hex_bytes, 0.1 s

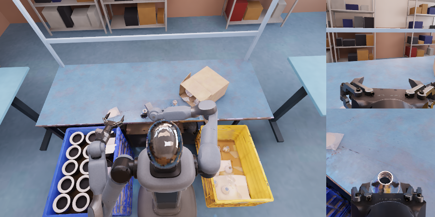R -178 1252 730, -36 79 50, 81 0 58, 72. L -350 1049 607, 23 23 95, 97 1 -24, 103. Camera 1298, -2 85 53, 100 2 0

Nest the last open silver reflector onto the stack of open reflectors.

7FE7F87FE8008008002BC800800800800800800000
